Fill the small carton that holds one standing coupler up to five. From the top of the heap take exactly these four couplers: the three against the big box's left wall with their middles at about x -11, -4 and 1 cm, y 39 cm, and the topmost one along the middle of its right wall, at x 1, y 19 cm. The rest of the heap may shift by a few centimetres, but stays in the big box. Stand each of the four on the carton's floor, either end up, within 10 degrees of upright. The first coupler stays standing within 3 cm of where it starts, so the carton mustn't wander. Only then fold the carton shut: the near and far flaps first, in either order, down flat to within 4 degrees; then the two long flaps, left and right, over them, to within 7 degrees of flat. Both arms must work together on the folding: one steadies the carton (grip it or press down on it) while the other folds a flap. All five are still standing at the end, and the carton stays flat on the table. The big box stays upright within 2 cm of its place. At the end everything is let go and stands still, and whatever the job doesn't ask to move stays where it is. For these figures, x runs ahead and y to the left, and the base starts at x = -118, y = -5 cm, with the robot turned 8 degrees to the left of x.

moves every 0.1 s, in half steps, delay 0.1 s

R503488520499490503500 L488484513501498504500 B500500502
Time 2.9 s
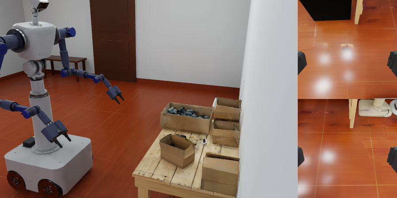C520 R370717624564573474465498407083e240662668 L441721826561576478465501406082e315661877 E500540

R508470533498482505500 L480466520502496506500
R511456554496472506493 L465448534501492508492
R513448572495464508493 L453436547500488513492
R515440584493458511491 L444426556503486514490
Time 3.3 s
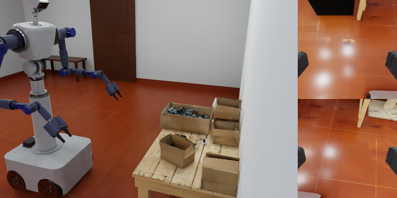C520 R371712635564575484481495402078e239661663 L435713833558580482470500405077e312661879 E500540

R516432592493454511494 L440418562504486516493
R515432595494454513492 L436418564502486518491
R516432596494454513494 L440412562502486516493
R517430594493454511491 L438416565504486516490
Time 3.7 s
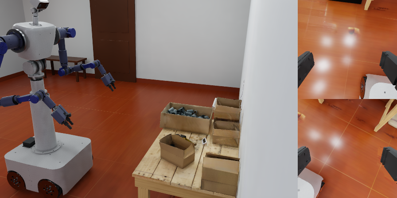C520 R373698656558581503517492402069e246659653 L421696847548587490481499402066e308660883 E500540

R519428593493454511493 L438414563504486516492
R516432596494452513492 L438416563502486516490
R518430596493452511494 L440414564502486516493
R521428594493454511491 L446420558503488514492
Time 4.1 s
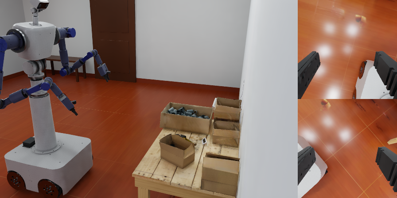C520 R376684678546587520552492415059e264656647 L406678862536593496493499400053e311660885 E500540

R517428596493454511493 L451428552502488512494
R518428598495454510492 L463446539502490510494
R520428597493454511494 L476458528503494508500
R517434589495458510492 L490476512e522492530
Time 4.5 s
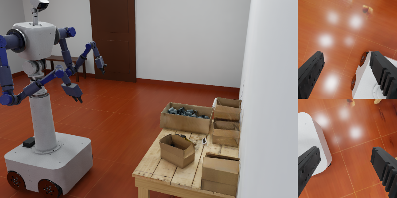C520 R378671700528591529580495440049e288649650 L396664872527596501502500400045e320660887 E500540

R517438581496462508494 L503494501e503490537
R512452562496470506495
R513464547498478505500
R510478522499488503500 L503498497
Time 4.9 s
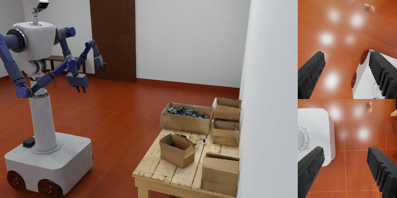C520 R380659718511594533594501465041e307640658 L395662874526596501503501400044e323659892 E500540

R505490502 L503498497e499496515
R503496497 Le497496516
R505498496
R505498496
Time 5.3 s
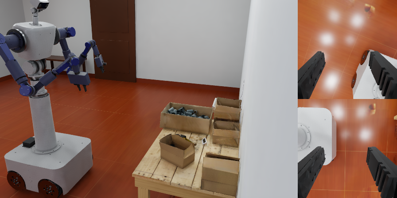C520 R381658719511594533594501467041e310638659 L395662874527596502503501400044e323658893 E500540

hold
hold
B505499499
B510499499
B515498498
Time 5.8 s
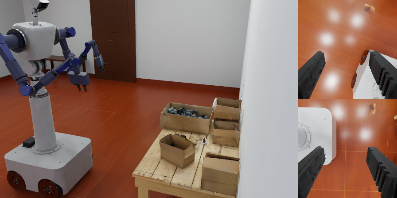C520 R381658719511594533594501467041e311638659 L395662874527596501503501400044e324658893 E500540

B518497497
B519497497
B519496497
B519496497
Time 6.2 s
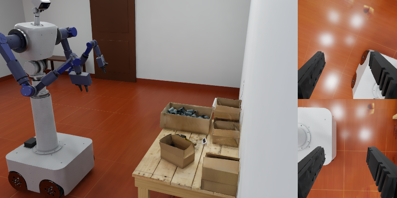C520 R385658716511594533594501467041e314638657 L400662871527596501502501400044e328658891 E500540

B518496497
B518497497
B518497497
B519497497
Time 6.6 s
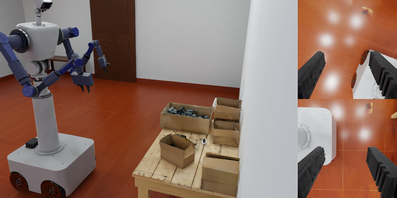C520 R389658713511594533594501466041e318638654 L404662868527596501502501400044e333658888 E500540

B519496497
B519496497
B519496497
B519497497
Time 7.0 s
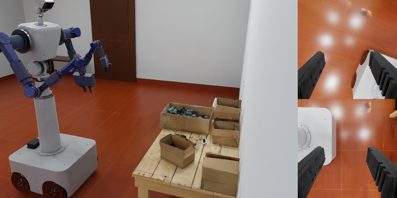C520 R393658710511594533594501466041e321638652 L409662865527596501501501400044e338658886 E500540

B519497497
B519497497
B519496497
B518496497
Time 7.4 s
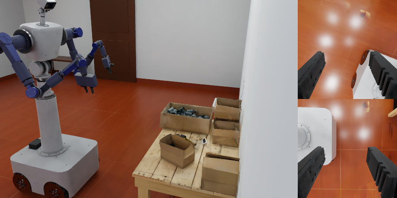C520 R397658707511594533594501465041e325638649 L414662862527596501500501400044e343658883 E500540

B518496497
B518497497
B519497497
B519497497
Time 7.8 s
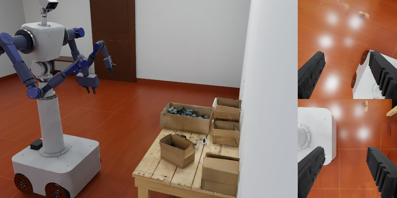C520 R400658704512594533593501464041e328638647 L419662859527596501500501400044e348658880 E500540

B519496497
B519496497
B519496497
B519497497
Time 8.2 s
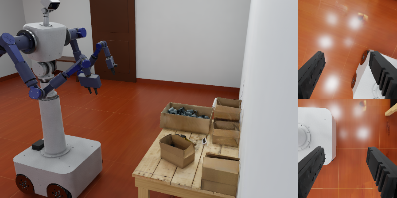C520 R404658701512594533593501464041e332638644 L424662856527596501499501400044e353658878 E500540

B519497497
B518497497
B518496497
B518496497
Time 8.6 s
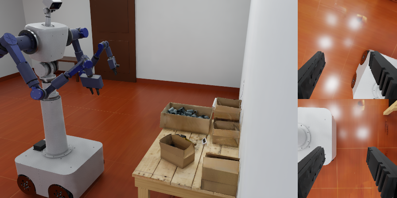C520 R408658698512594533593501463041e336638642 L429662853527596500499501400044e358658875 E500540

B519496497
B519497498
B519497497
B519497497
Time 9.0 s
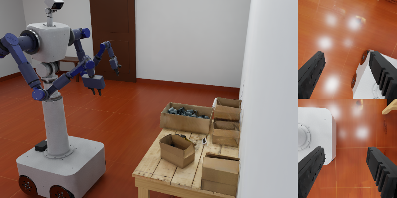C520 R412658695512594532593501463041e339638639 L433662849527596500498501400044e362658872 E500540

B519496497
B519496497
B519496497
B519496497
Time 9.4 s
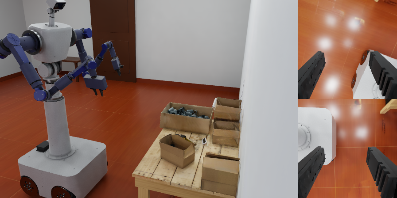C520 R417658692512594532593501462041e343638636 L439662846527596500498501400044e368658869 E500540

B518497497
B518497497
B518497497
B519497497
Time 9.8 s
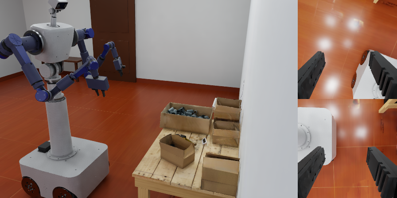C520 R420658689512594532592501462041e346638633 L443662843527596500497501400044e372658866 E500540

B519496497
B519496497
B519496497
B519496497
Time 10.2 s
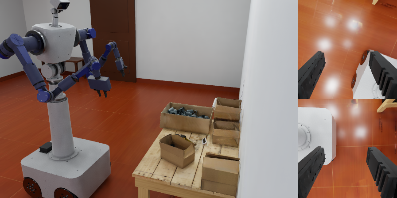C520 R424658686513594532592501461041e350638631 L448662840527596500496501400044e377658864 E500540

B519497497
B519497497
B519497497
B519497498
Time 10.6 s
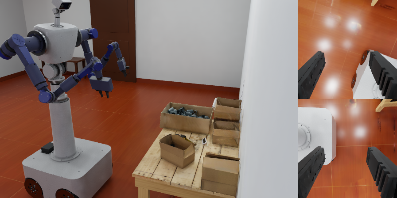C520 R428658683513594532592501461041e353638628 L452662836527596500496501400044e382658861 E500540

B518496498
B518496497
B518496497
B519497497
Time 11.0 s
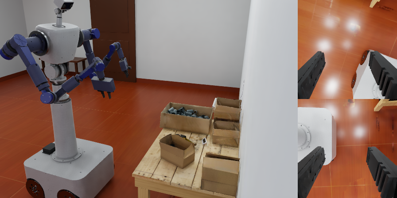C520 R431658680513594532592501460041e357638625 L457662833527596499495501400044e387658858 E500540

B519497497
B519497497
B519496497
B519496497
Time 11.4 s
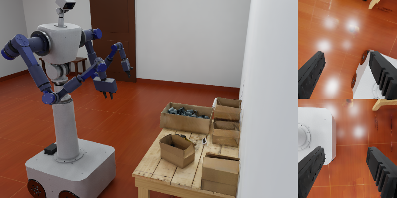C520 R435658676513594532592501460041e360638622 L462662830527596499495501400044e391658855 E500540

B519496497
B519497497
B519497497
B519497497
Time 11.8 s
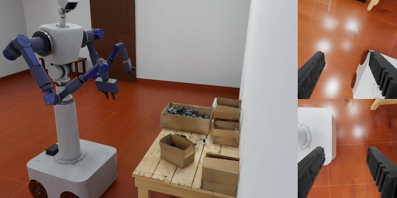C520 R439658673513594532591501459041e364638620 L466662826527596499494501400044e396658852 E500540

B518496497
B518496497
B518496497
B519497497
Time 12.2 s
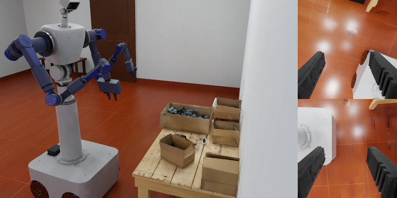C520 R443658670514594532591501459041e367638617 L471662823527596499494501400044e401658849 E500540

B519497497
B519497497
B519497497
B519496497
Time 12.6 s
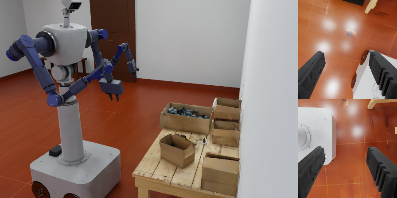C520 R447658667514594532591501458041e371638614 L475662819527596499493501400044e406658846 E500540

B519496497
B519496497
B519497497
B519497497
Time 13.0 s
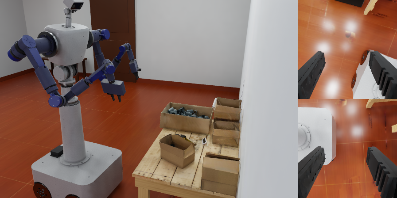C520 R450658663514594532591501458041e374638611 L480662816527596499492501400044e411658843 E500540

B519497497
B518496497
B518496497
B518496497
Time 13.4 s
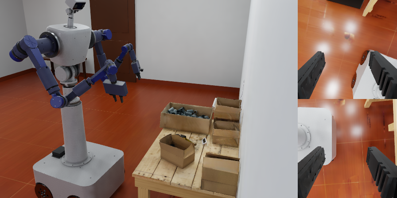C520 R454658660514594532590501457041e378638608 L485662812527596499492501400044e415658840 E500540

B519497497
B519497497
B519497497
B519497497
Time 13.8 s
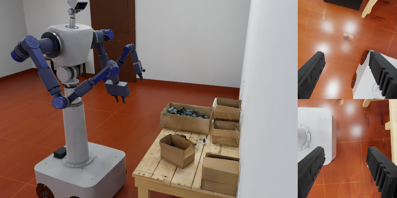C520 R458658657514594532590501457041e381638605 L489662809527596498491501400044e420658836 E500540

B519496497
B519496497
B519496497
B519497497
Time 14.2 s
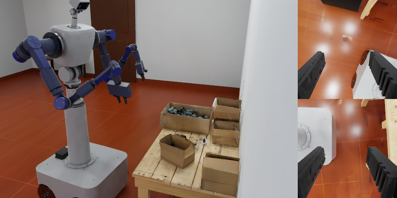C520 R461658653515594531590501456041e384638602 L494662805527596498491501400044e425658833 E500540

B519497498
B519497498
B519497497
B518496497
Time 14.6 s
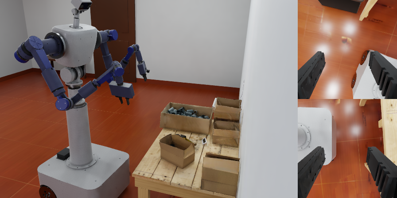C520 R465658650515594531590501456041e388638599 L498662802527596498490501400044e429658830 E500540

B518496497
B518496497
B519497497
B519497497
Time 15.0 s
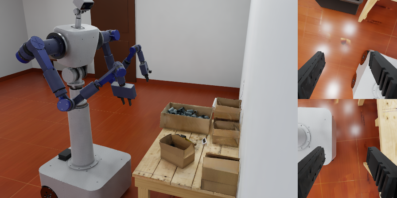C520 R468658646515594531589501455041e391638596 L503662798527596498490501401044e434658827 E500540

B519497497
B519497497
B519496497
B519496497
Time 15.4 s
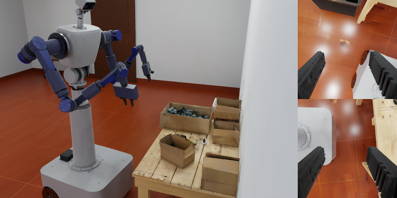C520 R472658643515594531589501455041e394638594 L507662795527596498489501401044e439658824 E500540

B519496497
B519497497
B519497497
B519497497
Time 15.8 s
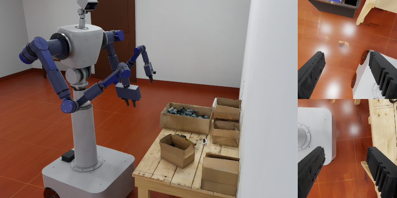C520 R476658639515594531589501454041e398638590 L512662791527596498488501401044e443658820 E500540

B519497497
B518496497
B518496497
B518496497
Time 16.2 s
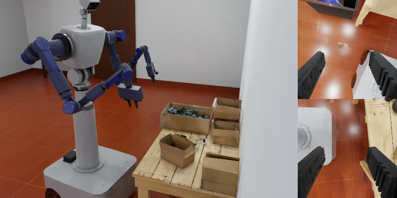C520 R479658636515594531589501454041e401638588 L516662787527596497488501401044e448658817 E500540

B519497497
B519497497
B519497497
B519497497
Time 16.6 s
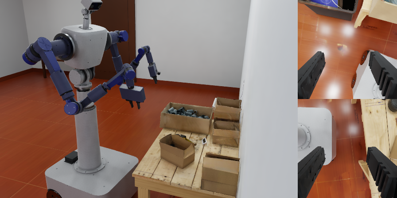C520 R483658633516594531588501453041e404638584 L520662784527596497487501401044e452658814 E500540

B519496497
B519496497
B519496497
B519497497
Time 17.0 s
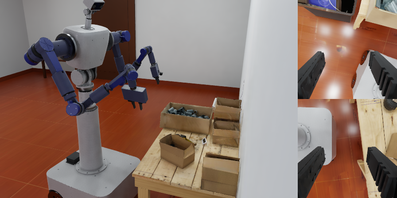C520 R486658629516594531588501453041e407638581 L525662780527596497487501401044e457658811 E500540

B519497497
B519497497
B519497497
B519496497
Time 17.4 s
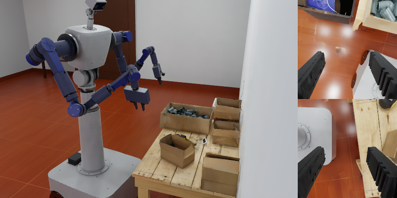C520 R490658626516594531588501452041e411638578 L529662776527596497486501401044e462658807 E500540

B519496497
B518496497
B518497497
B518497497
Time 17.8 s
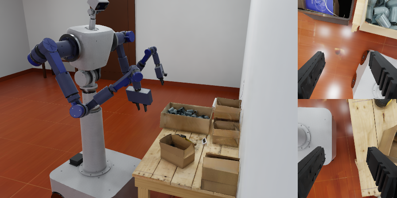C520 R494658621516594531587501451041e414638575 L534662772527596497486501401044e467658803 E500540

B519497497
B519497497
B519497497
B519497497
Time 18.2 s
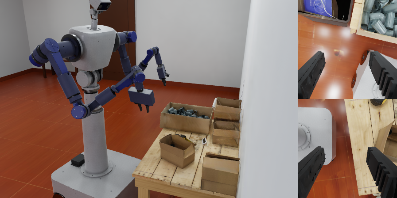C520 R497658618516594531587501451041e417638572 L538662769527596497485501401044e470658800 E500540

B519496497
B519496497
B519496497
B519497497
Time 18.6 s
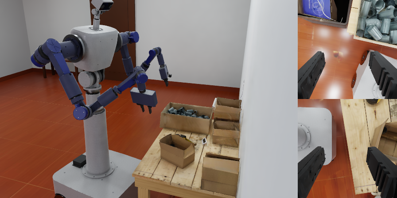C520 R500658615516594530587501450041e420638569 L542662765527596497484501401044e475658797 E500540

B519497497
B519497498
B519497498
B519496497
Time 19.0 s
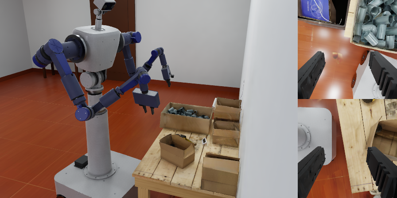C520 R504658611517594530587501450041e423638566 L546662761527596496484501401044e479658793 E500540

B519496497
B519496497
B519497497
B518497497
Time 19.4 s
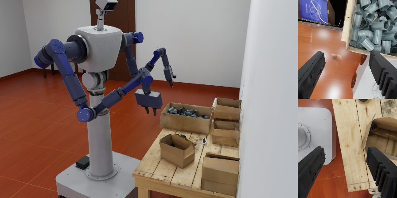C520 R507658608517594530586501450041e426638563 L551662757527596496483501401044e484658790 E500540

B518497497
B518497497
B519497497
B519496497
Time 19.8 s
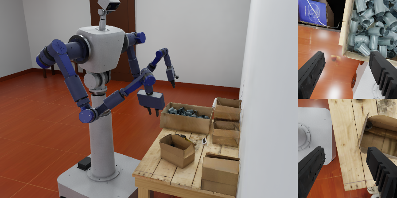C520 R511658604517594530586501449041e430638559 L555662753527596496483501402044e489658786 E500540

B519496497
B519496497
B519497497
B519497497
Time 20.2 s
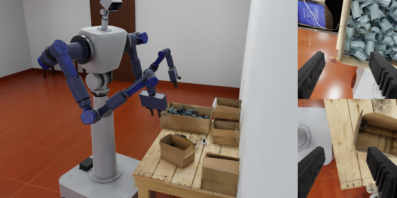C520 R514658600517594530586501448041e433638556 L560662749527596496482501402044e493658782 E500540

B519497497
B519497497
B519496497
B519496497
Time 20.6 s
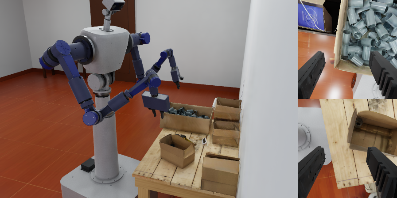C520 R517658597517594530585501448041e436638553 L563662745527596496482501402044e497658779 E500540

B519496497
B519497497
B519497497
B519497497
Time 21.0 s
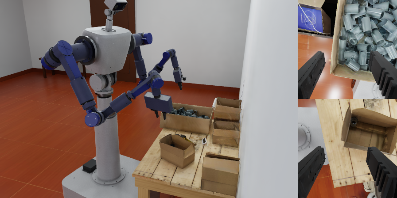C520 R520658593517594530585501448041e439638550 L568662741526596496481501402044e501658776 E500540

B519497497
B518497497
B518497497
B518496497
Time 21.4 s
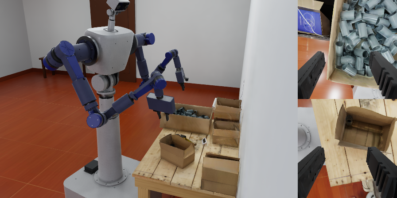C520 R524658589518594530585501447041e442638547 L572662737526596495481501402044e506658772 E500540

B519496497
B519496497
B519497497
B519497497
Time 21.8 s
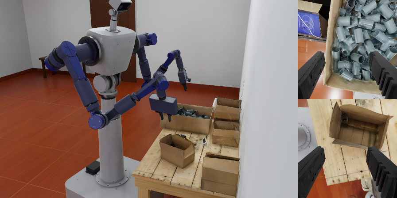C520 R527658585518594530585501447041e445638543 L576662733526596495480501402044e510658768 E500540

B519497497
B514497498
B509498499
hold
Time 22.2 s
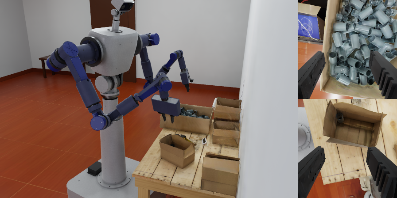C520 R530658582518594530584501446041e447638540 L579662730526596495479501402044e514658765 E500540

hold
hold
E586617
E586617
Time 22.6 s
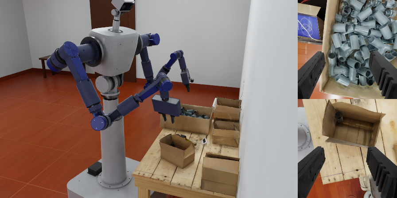C520 R530658582518594530584501446041e448638540 L580662729526596495479501402044e514658765 E502543

E541571
E507518
hold
hold
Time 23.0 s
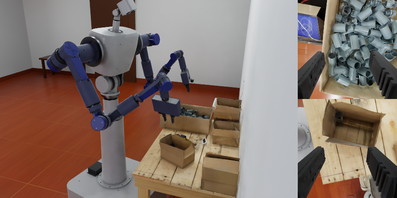C520 R530658582518594530584501446041e448638540 L580662729526596495479501402044e514658765 E517563

L504516505502494506495
L508532506505488511495
L513554509510482520491
L516574512512476526492e526496503
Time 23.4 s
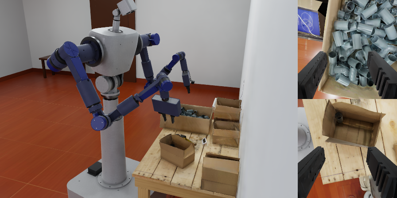C520 R530658582518594530584501446041e448638540 L581667730520598500486503401038e516658764 E517563

L519586515515472531495e534494501
L522594519518470534500
L517584510513478523500
L510574507509486516500
